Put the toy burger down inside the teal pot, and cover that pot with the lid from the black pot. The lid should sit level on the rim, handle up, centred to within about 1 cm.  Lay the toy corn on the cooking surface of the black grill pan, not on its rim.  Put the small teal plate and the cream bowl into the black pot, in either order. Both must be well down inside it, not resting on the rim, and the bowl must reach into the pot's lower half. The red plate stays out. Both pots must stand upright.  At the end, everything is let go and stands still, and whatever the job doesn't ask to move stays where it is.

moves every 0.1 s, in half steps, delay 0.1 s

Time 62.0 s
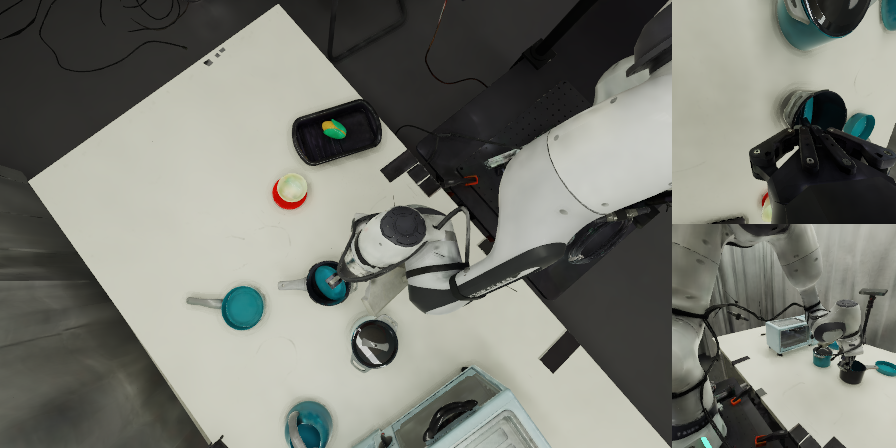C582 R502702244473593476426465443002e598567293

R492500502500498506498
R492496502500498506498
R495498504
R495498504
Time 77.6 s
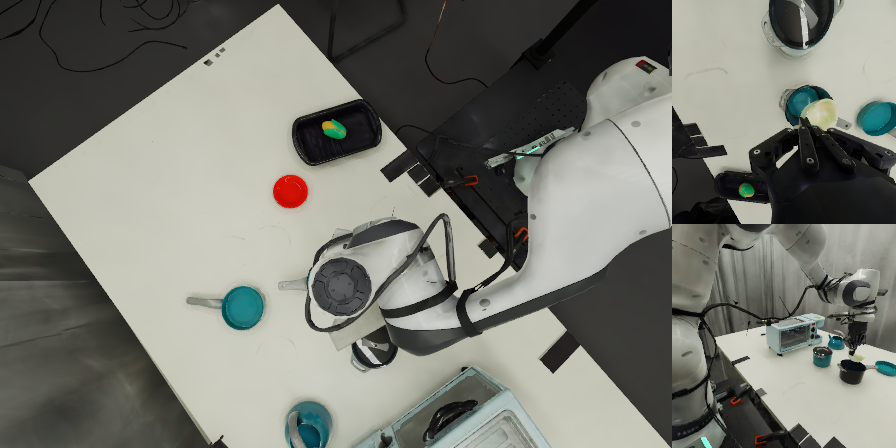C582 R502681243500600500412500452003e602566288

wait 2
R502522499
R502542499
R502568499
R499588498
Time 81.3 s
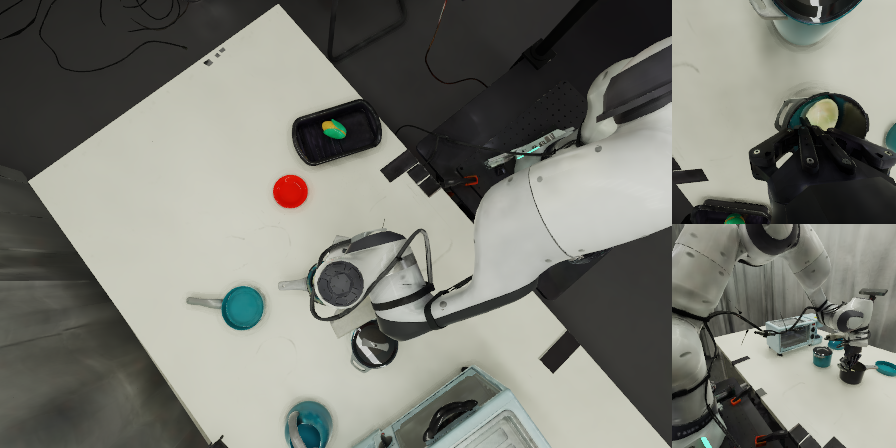C582 R502706243501600500413500452003e594575282

R501494502500500500512
R496490501
R494472500
R494456500
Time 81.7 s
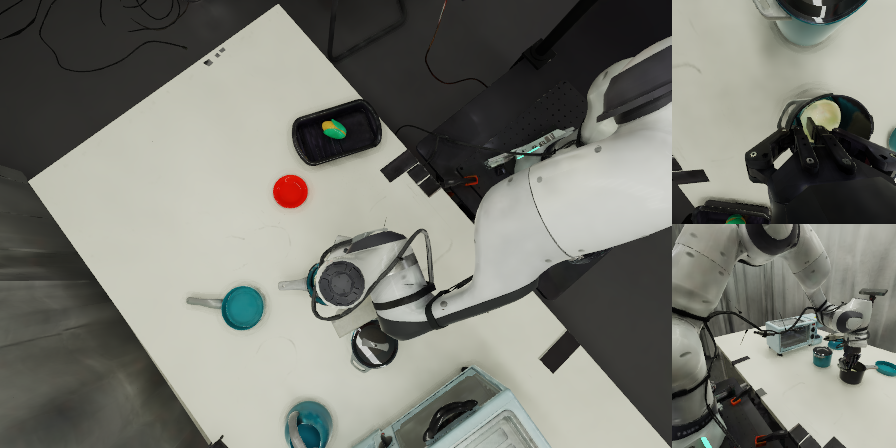C582 R503707243501600500413501452016e594575282

R494430500
R497412503
R494388502
R488370503
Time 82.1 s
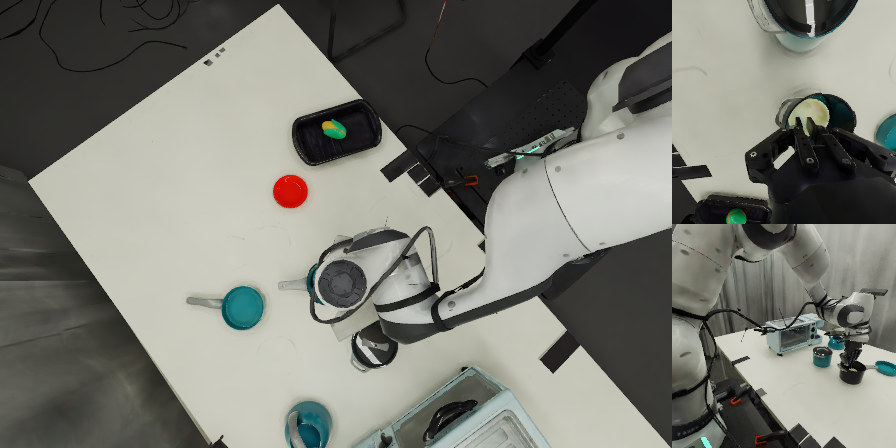C582 R502697242501600498413499451016e597571284

R483378505
R481392505506502500500
R481432507506502500500
R486466508508504500500
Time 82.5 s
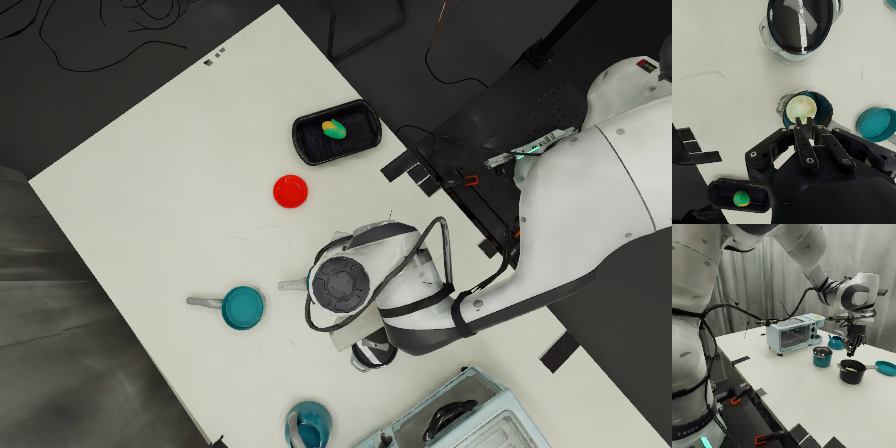C582 R502681241501600496413499451016e601567288

R486488510508504500500
R486496510508504500500
R486496508509504502500
R486496508509504502500
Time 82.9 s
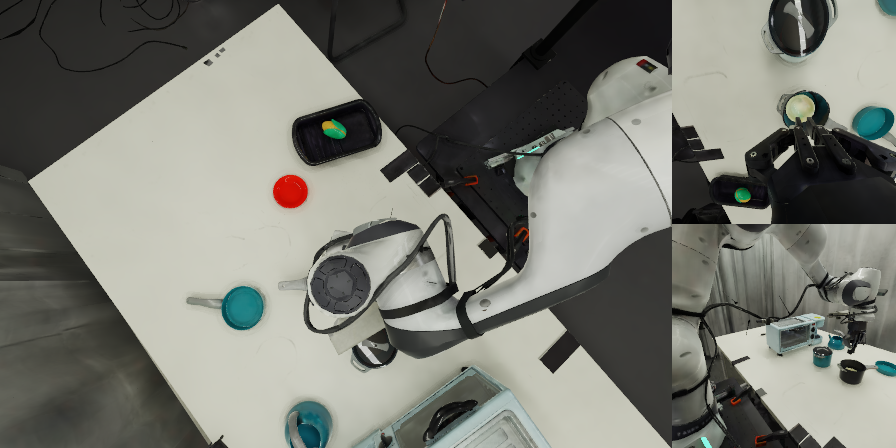C582 R502680241501600497413499451016e602566288

R485496506506502500500
R488496501
R489500499
R493502498
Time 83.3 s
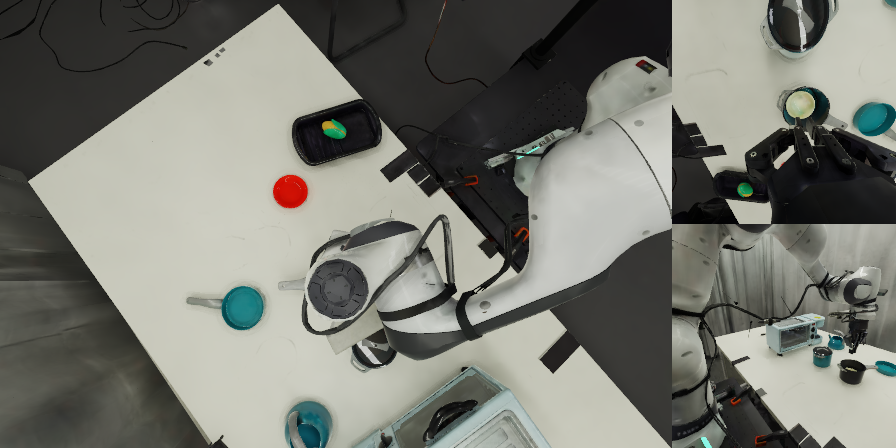C582 R501679242501600499413500451016e602566288

R498504499
hold
hold
hold
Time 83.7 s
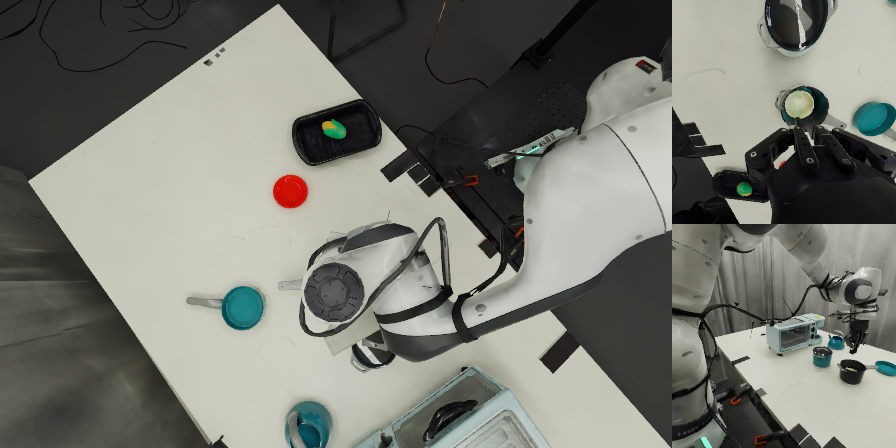C582 R500680242501600500413501452016e601567287

hold
hold
hold
hold
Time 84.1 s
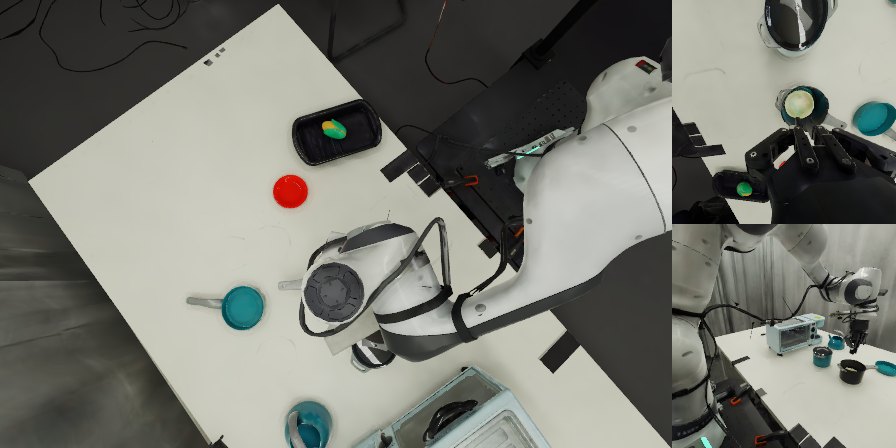C582 R500680242501600500412501452016e601567287

hold
hold
hold
hold
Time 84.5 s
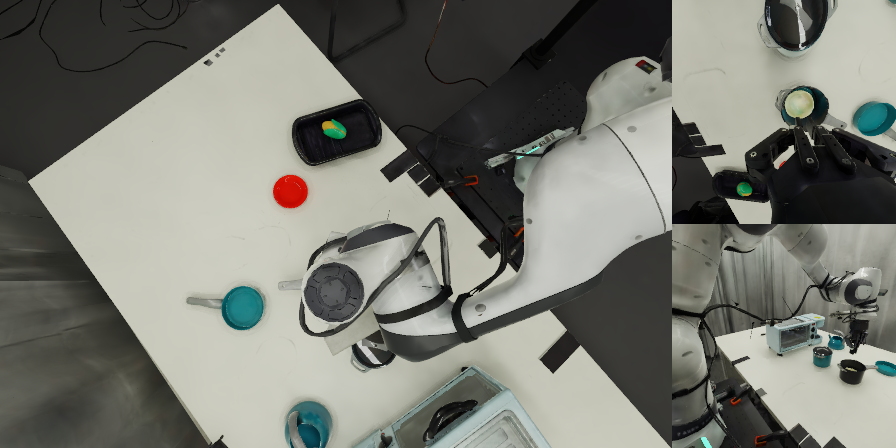C582 R500680242501600500412501452016e601567287

hold
hold
hold
hold
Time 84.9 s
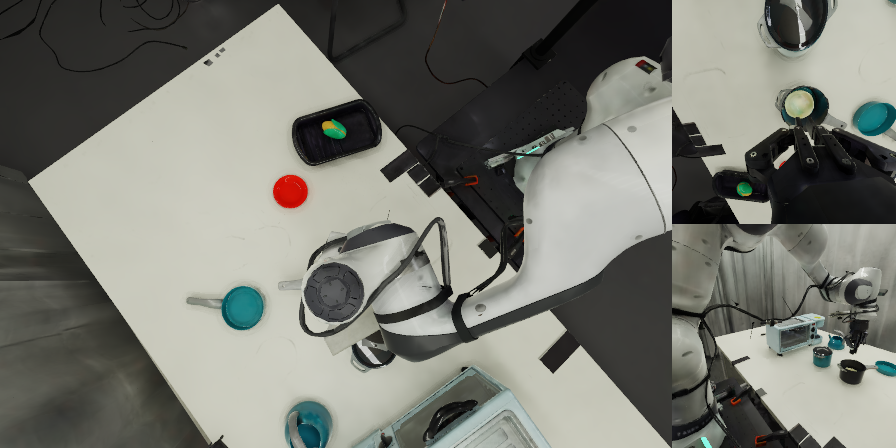C582 R500680242501600500412500452016e601567287

done
